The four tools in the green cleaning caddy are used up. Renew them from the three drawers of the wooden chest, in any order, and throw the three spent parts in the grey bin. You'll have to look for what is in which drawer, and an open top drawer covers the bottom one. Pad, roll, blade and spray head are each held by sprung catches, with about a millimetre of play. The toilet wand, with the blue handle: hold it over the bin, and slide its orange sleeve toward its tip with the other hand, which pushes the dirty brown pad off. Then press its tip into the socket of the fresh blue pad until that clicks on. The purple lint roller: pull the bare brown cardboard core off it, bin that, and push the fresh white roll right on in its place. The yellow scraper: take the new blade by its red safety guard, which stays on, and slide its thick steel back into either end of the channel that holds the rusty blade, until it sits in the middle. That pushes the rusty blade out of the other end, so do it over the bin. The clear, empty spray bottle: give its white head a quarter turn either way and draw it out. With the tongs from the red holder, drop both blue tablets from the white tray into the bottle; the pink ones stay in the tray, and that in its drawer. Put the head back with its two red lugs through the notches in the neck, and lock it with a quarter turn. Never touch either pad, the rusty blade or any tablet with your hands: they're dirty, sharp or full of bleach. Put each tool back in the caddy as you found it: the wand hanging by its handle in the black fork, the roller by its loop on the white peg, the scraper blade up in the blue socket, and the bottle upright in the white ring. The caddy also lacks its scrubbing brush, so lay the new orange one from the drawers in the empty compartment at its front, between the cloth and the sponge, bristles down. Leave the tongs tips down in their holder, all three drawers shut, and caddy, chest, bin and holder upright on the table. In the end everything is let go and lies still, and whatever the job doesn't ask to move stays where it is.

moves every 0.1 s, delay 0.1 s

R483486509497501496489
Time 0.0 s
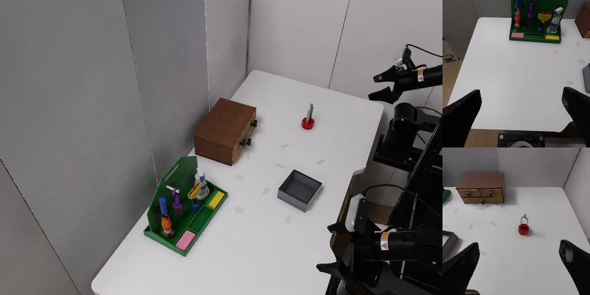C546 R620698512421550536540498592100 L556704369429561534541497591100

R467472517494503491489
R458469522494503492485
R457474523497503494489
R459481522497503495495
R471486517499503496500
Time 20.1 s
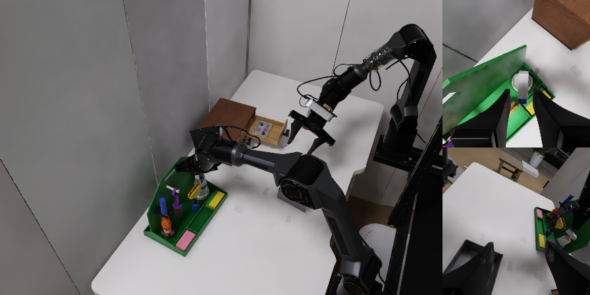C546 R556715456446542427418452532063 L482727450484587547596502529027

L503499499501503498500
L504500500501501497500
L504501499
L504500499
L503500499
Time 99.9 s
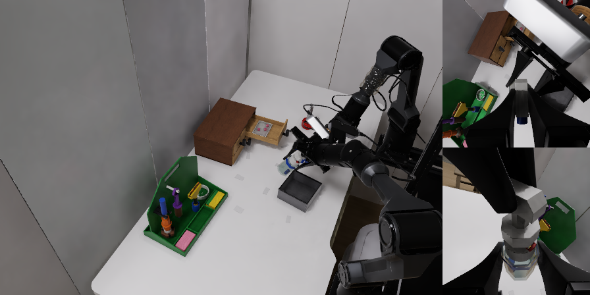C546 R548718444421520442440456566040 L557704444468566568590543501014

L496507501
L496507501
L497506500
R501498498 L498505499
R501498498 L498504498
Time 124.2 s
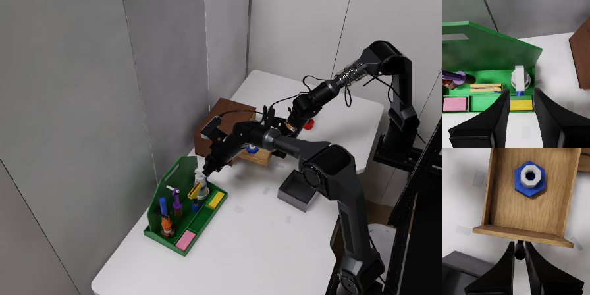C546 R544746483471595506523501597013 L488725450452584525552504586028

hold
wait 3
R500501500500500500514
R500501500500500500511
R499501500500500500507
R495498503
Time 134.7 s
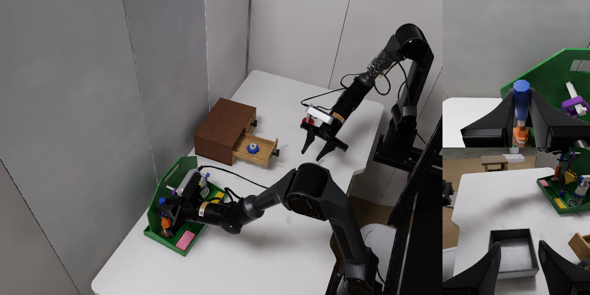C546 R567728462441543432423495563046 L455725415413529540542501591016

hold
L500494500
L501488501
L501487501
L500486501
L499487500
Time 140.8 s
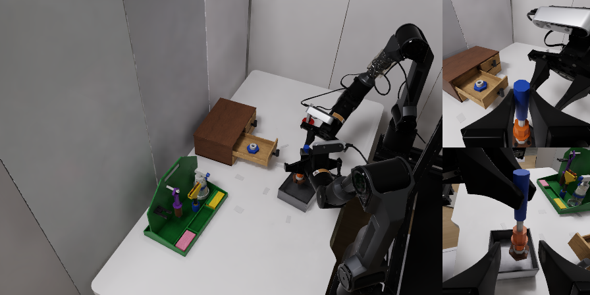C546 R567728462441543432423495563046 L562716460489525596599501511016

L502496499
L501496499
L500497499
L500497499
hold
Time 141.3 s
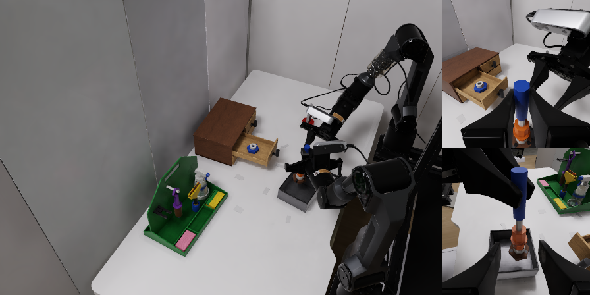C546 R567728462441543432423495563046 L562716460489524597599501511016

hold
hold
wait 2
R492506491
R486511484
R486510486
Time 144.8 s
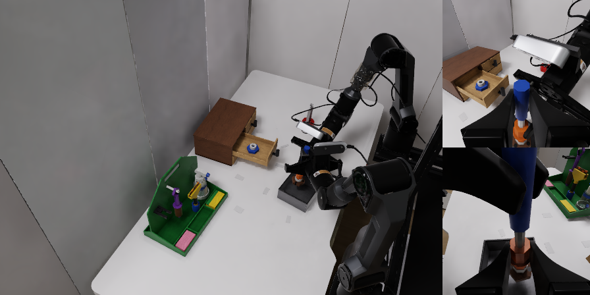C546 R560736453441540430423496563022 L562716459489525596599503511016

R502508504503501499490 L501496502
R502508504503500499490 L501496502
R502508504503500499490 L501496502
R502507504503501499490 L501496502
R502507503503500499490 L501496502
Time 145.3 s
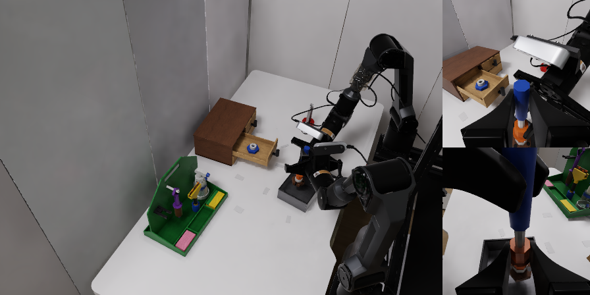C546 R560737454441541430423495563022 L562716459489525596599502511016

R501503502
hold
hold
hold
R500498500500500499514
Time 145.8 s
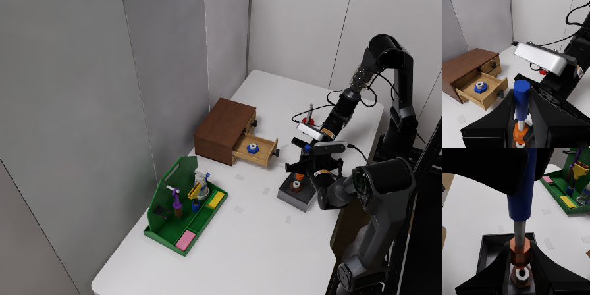C546 R560739454441542431423495563022 L562715459489523597599502511016

R500496500500500499511
R500494500500500500520
R499491499499500500514 L499504498
R499491498499500501507 L499505497497500502490
R499492498 L499505497497500502490
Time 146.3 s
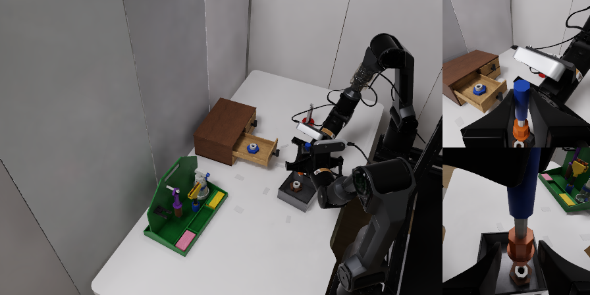C546 R560739455441544433423495564045 L562714460489522597599500511016

R508486508 L499505497
R516478517 L499505497
R520478520 L499504498
R514483524498506499500 L491495508500498500490
R507486527498512499500 L483487518502497501490
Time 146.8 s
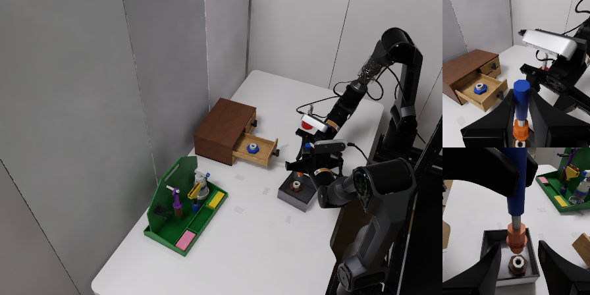C546 R564734460440543433424494565045 L562715460489523597599502511016

R503489523498512500500 L483484521503497501490
R497493520497514500500 L481481523503496502490
R493495518497515500500 L480482525503496501490
R490496519497516500500 L476479528503495501490
R493496513499511501500 L482486520502496501490
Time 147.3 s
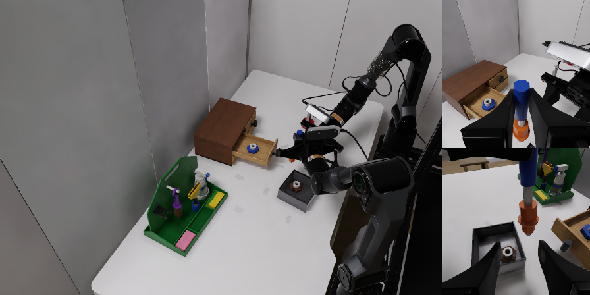C546 R564732469429543444437496577045 L555706469484518597599503516016

R493496513499511501500 L481486519501496500490
R493496514499512502500 L478485521501495500490
R492496516498514502500 L473480526502494500490
R494495511498510502500 L481486519501496500490
R493495511498511501500 L478494520499495499490
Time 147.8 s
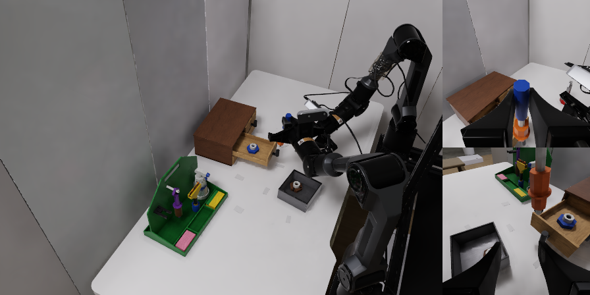C546 R560732477420543458452497587045 L547698478478515596597504522016

R493495513498512501500 L473501524497494498490
R492496516498515501500 L467502528496493498490
R491496518498516501500 L465509527494493497490
R491496516498514502500 L468514524493494497490
R493496514499512501500 L473517520493495496490
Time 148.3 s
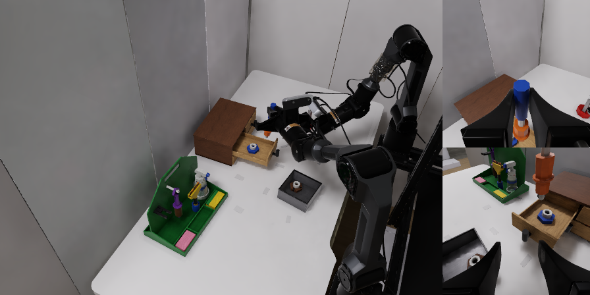C546 R557732483414543473469498595045 L536698487470519594595503530016

R494497511499510501500 L478516516494496497490
R496497507499507501500 L485511512497497498490
R495497507499507501500 L489511508498498498490
R495497507499507501500 L491511507
R494497507499507501500 L492511506499498499490
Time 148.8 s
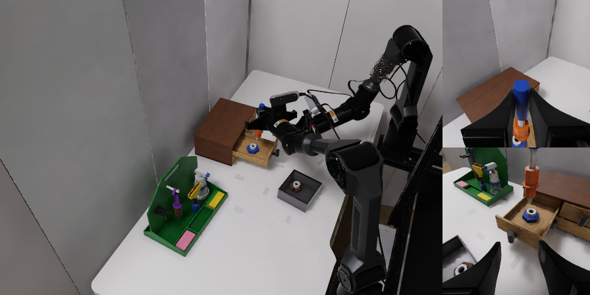C546 R555732488411543484482498598045 L529704492467527591594502534016

R494497507499506502500 L493510505
R494497506499506502500 L494508505499499499490
R493496505499505502500 L494507505
R493494504499505503500 L494507505
R493494504499504503500 L494507504500499499490
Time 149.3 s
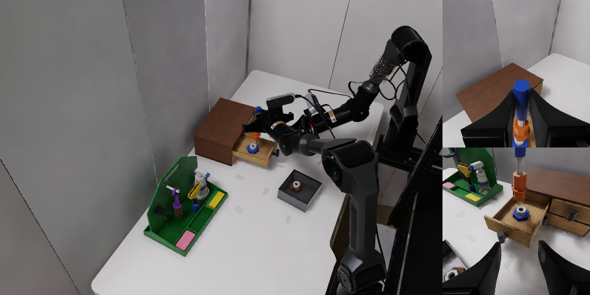C546 R555733491410543492491499600045 L527708494466529589594501535016

R494494502499503502500 L496504504
R495494500499501503500 L497501504
R495494498 L498499503
R496494498 L498500502
R496494498 L498500502
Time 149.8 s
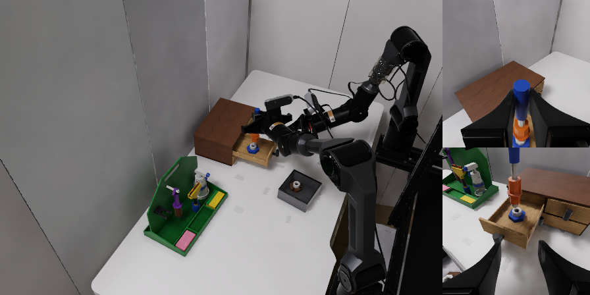C546 R554733492410543495494499600045 L526710494466530589593501536016

R496494498 L498500502
R496495498 L498499502
R497496499 L499499502
R498497499 L499498501
hold
hold
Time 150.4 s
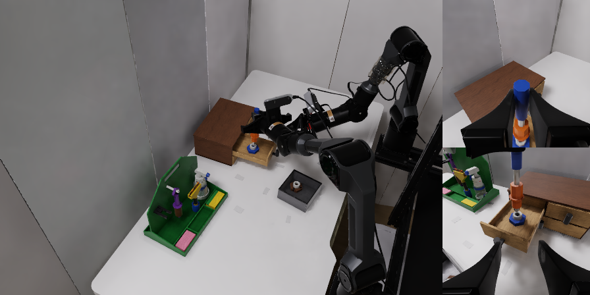C546 R553731492409541495494499600045 L526710495465530589593501536016

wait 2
L499502501
L499505501
L499509501
L499511501
L500509500
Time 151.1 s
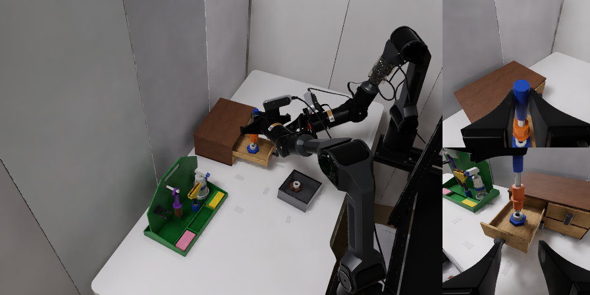C546 R553731492409541494494499600045 L525711495465529589593500536016

L501509500
L501510499
L501512499
L502514498
L502517498
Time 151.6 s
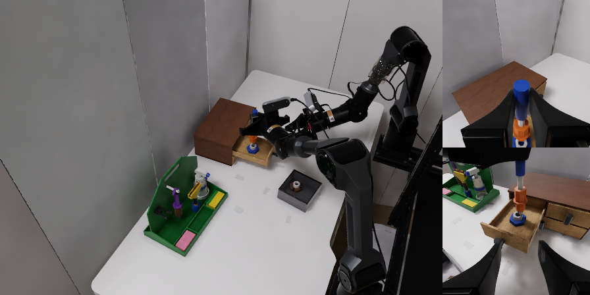C546 R553731492409541494493499600045 L525712496465527590593500536016

L502519497497500500490
L503518496496500500490
L503518496495500499490
L502518495495501499490
L502518495495501499490
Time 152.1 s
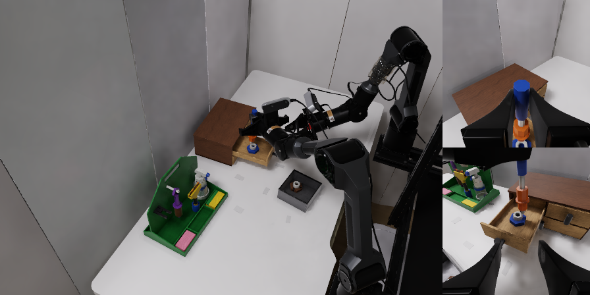C546 R553731492409541494493499600045 L524712496464524590593500537016

L503519496495501500490
L503518496495501499490
L503518496495501499490
L502517496495500499490
L502516496495500499490
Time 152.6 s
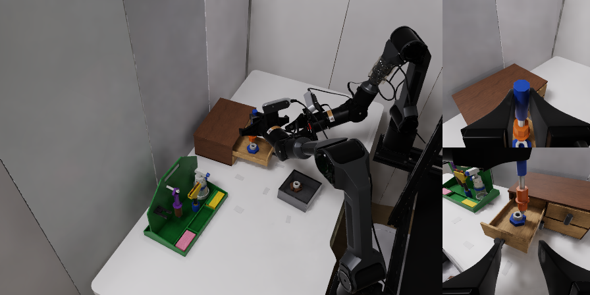C546 R553731492409541494493499600045 L524712496464524590593500537016

L502516497495500499490
L501515497495500499490
L501505496495500498490
L501495496495500498490
L502486496496500498490
L501477497497500499490
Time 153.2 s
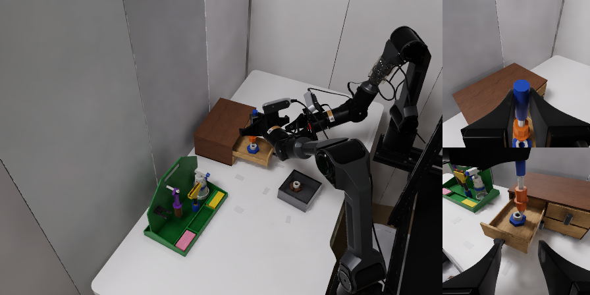C546 R553731492409541494494499600045 L525712495465526590593500537016

L500474499
L499468501
L499465503505500502490
L498466504506500502490
L498467505507500503490
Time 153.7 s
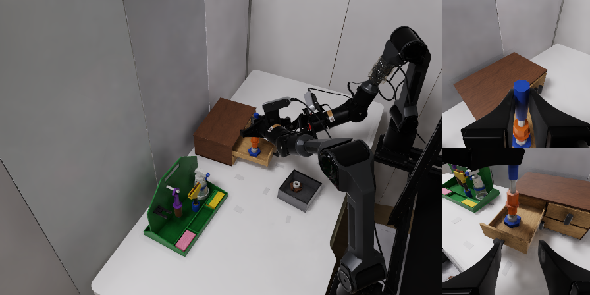C546 R553731492409541494494499600045 L525714493466536587593501536016

L498467506508500503490
L498466506508499503490
L498466505508499503490
L498474504507500503490
L499486504505500502490
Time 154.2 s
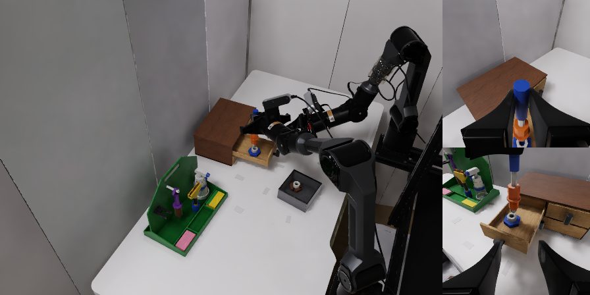C546 R553731492409541494494499600045 L525710494465533588593501537016

L500498503503500501490
L500502502
L500506502
L500509502
L501509501
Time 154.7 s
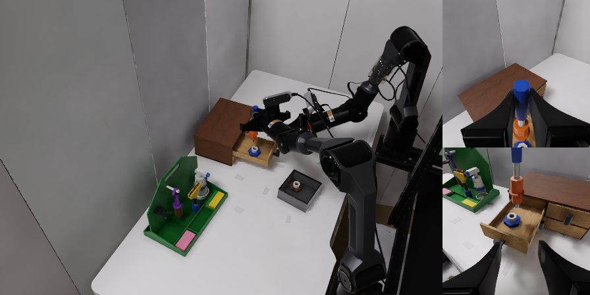C546 R553731492409541494494499600045 L525708495464529589593501537016

L501507500
L501506500
L501505500
L501505500
L501505500
L501505500
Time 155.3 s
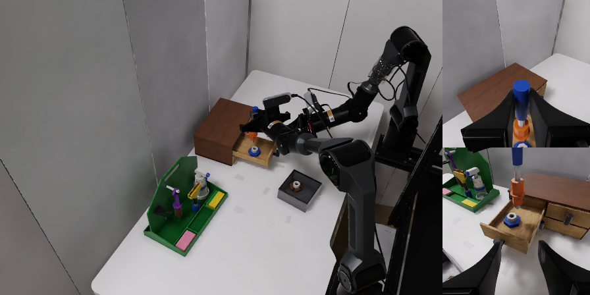C546 R553731492409541494494499600045 L524709495464529589593501537016

L501504500
hold
hold
hold
hold
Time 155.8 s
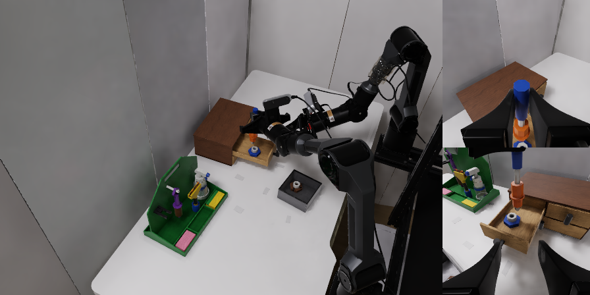C546 R553731492409541494494499600045 L525710495464529589593501537016

L503496495
L505492489
L504494489
L503495493
L501499496
L501499497
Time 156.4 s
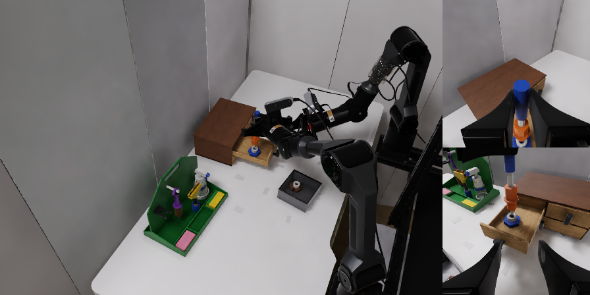C546 R553731492409541494494499600045 L526711492465530589593501537016

L500497499
L500496499
L500496500
L500496500
L500496500
L500496500
L500496500
L500496500
L500497500
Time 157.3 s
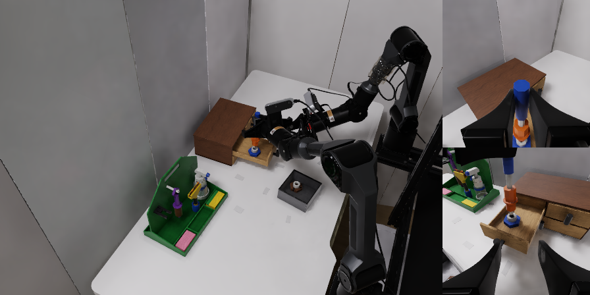C546 R553731492409541494494499600045 L526711491465530589593501537016

hold
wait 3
L500503500
L500506500
L500510500
L500514500
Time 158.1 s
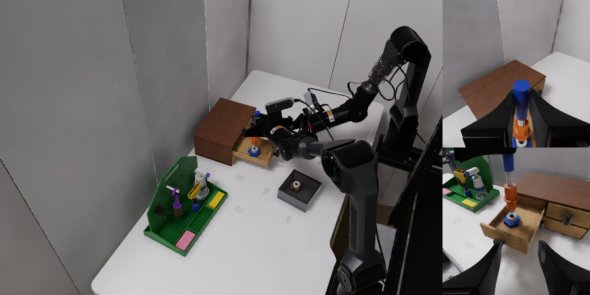C546 R553731492409541494494499600045 L526710491464528589593501537016

L500515500
L500517500
L500517500
L500517500
L500517500
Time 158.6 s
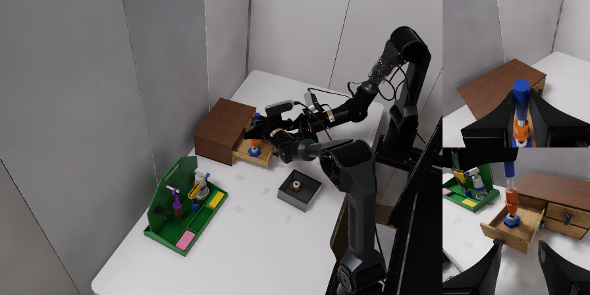C546 R553731492409541494494499600045 L526712491464527589593501537016

L500518499
L500518499
L500516499498500498490
L500513499497500498490
L500513498497500498490
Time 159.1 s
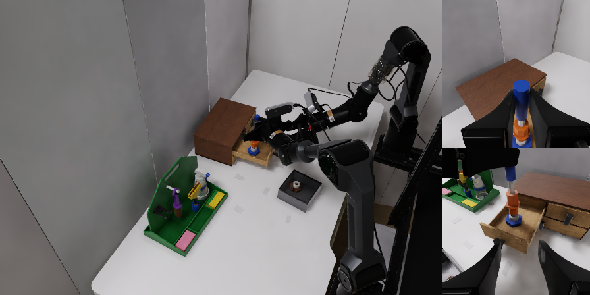C546 R553731492409541494494499600045 L526714492464526590593501537016

L500514499497500498490
L500514499497500498490
L500513499497500499490
L500511498
L500507498
L500503499
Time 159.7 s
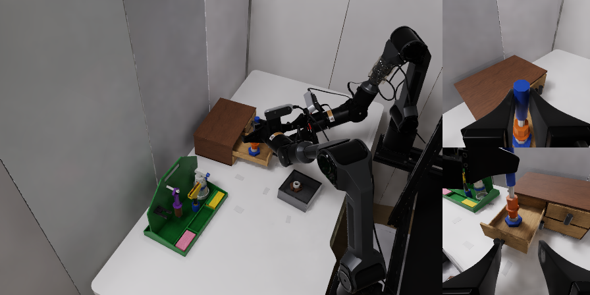C546 R553731492409541494494499600045 L526716492464528589593501537016

L500503499
L500503499
L500503499
L500503499
L500503499
L500503499
L500503499
L500502499
L500502499
L500503499
L500502499
L500502499
L500502499
L500502499
L501502499
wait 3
L500490499
L500478499
L500464500
L499452502
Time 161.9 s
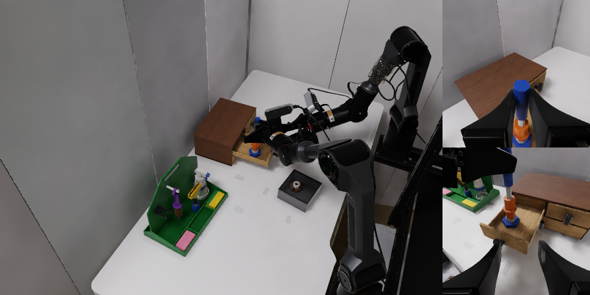C546 R553731492409541494494499600045 L527716490465532588593501537016

L498453505505500502490
L496455508508500503490
L496460509510500504490
L496462509510500504490
L496462509511500504490
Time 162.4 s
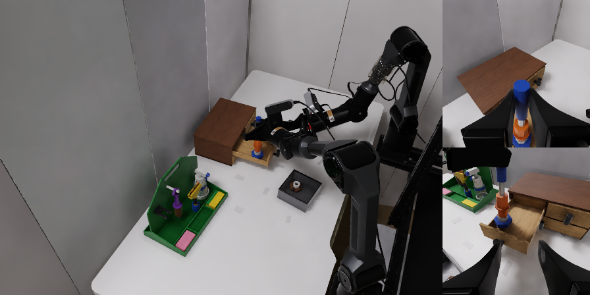C546 R553731492409541494494499600045 L527714489466539586593501537016

L496462509511500504490
L497467508509500503490
L498477506507500502490
L499488503504500501490
L500496501
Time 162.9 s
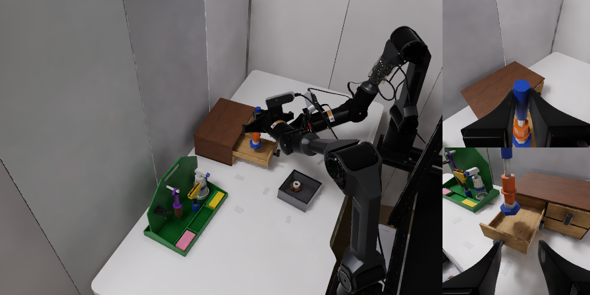C546 R553731492409541494494499600045 L526705491465530589593501537016

hold
hold
hold
R501506494497499494500 L491503487500496500490
R501512488495498489500 L483506475500493500490
R502515485494498486500 L480508470499492500490
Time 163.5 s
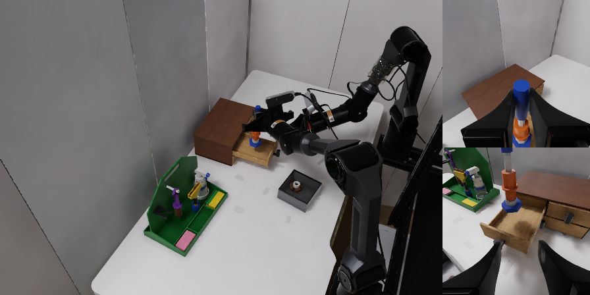C546 R553732491410544494494501600045 L525704490464529589593500538016

R504515484494497485500 L477512466499491500490
R506514484495497484500 L477512464498491499490
R507512486495498485500 L479511467499492499490
R509511488497499484500 L479511466499491499490
R510510489497500483500 L478512464499491500490
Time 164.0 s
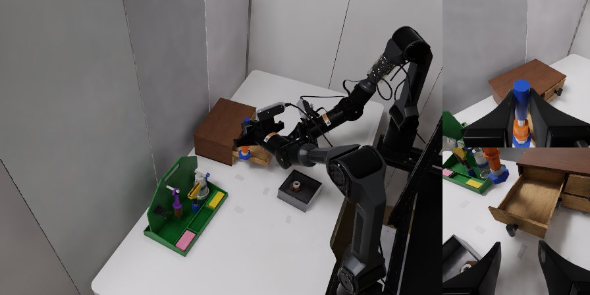C546 R554739485421561488493511599045 L516706477453528584587500549016

R509508491498500484500 L480512467498491500490
R506506492499501483500 L478512466498491500490
R504504493500502482500 L478512464498491499490
R503503494500502484500 L480511466499492499490
R499501494501503484500 L480511465499491499490
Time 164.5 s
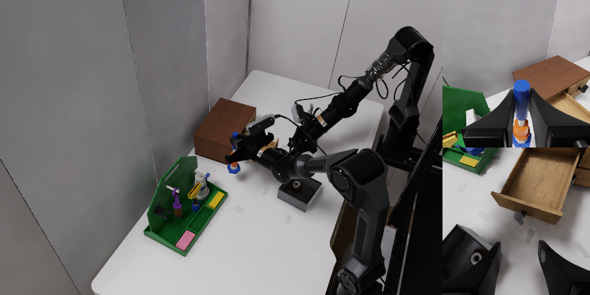C546 R556742482437576487498515599045 L506709463443528577580501559016

R495500494502504483500 L479512464499491499490
R494500497503506483500 L482511467499492499490
R493498500505507483491 L481512466499492499490
R492495502506508483491 L480512465499491499490
R492494503506508485495 L482512468499492499490
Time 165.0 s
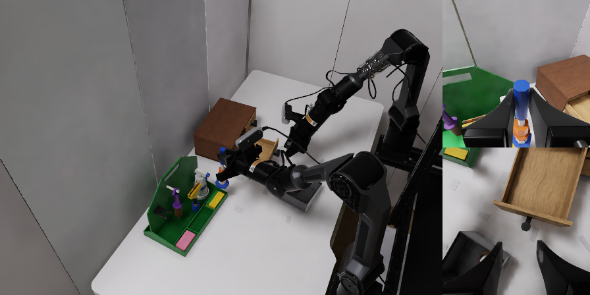C546 R551740479453588492509514599039 L496711449434528569572500569016

R493500506507509487494 L481512466498492499490
R493507508508510488495 L480512464499491499490
R495510509508509490500 L483511467499492499490
R491515511506506494500 L482512467499492499490
R486519513504503498500 L481513465499492498490
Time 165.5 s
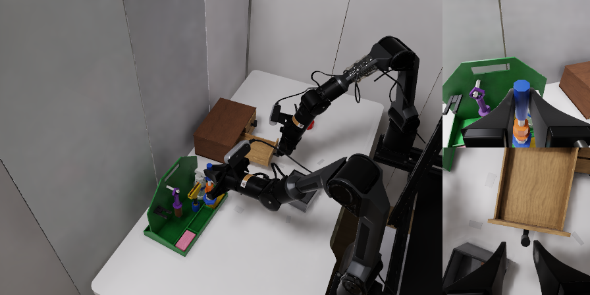C546 R546741480466594504522504597032 L487713436425528560563500578016

R485519513503501500500 L483513468498493498490
R476511516503500503500 L482516467498492498490
R467503520503500506500 L481517465498491498490
R465498520503500506500 L483518468498492497490
R464497521503499507500 L483519466498492497490
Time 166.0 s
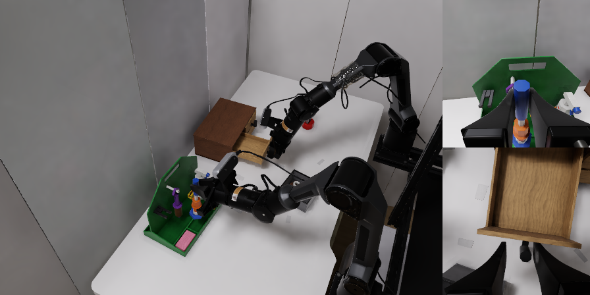C546 R538747484465593507524502597032 L477713422418526551553501585016

R464496521503499506500 L483519467499492497490
R466496520503499506500 L483518469499493497490
R477497515503499504500 L490515480499495497490
R481497513503498503500 L489514490499497497490
R482497513503498503500 L487514496499498498490
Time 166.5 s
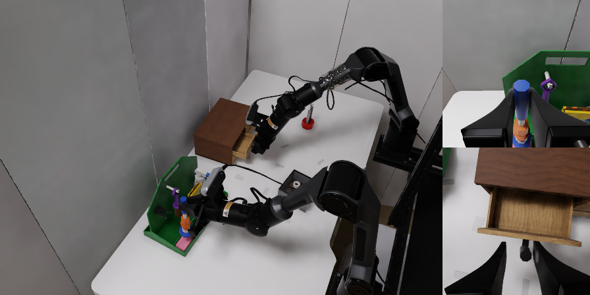C546 R526747489459591508525502597032 L470717410413528542544500590016

R482496514503498502500 L485514497
R485496512 L487513497499498498490
R488497511 L490511500
R492498510 L492511502
R493498509 L493512503
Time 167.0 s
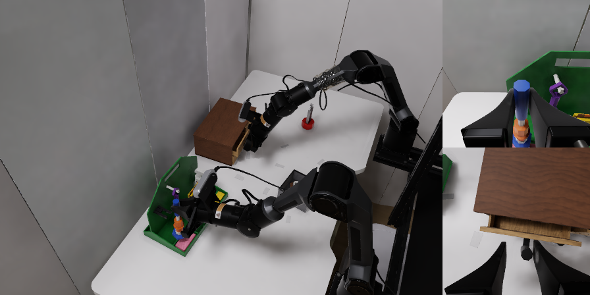C546 R519747492456589509523501597032 L465719410413528541542500591016

R494498509 L493512503
R494498509 L493512503
R495499508 L493512503
R497499507 L496512502
R499499506 L499511501498500498490
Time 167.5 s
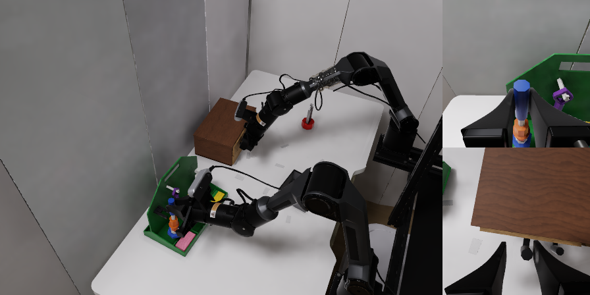C546 R516747493456589509523501597032 L462719411412527540542500591015

R501499506 L501511500498500497490
R501499506 L501511500498500497490
R501499506 L501511500498500497490
R501499505 L501510500498500498490
R501499505 L501509500
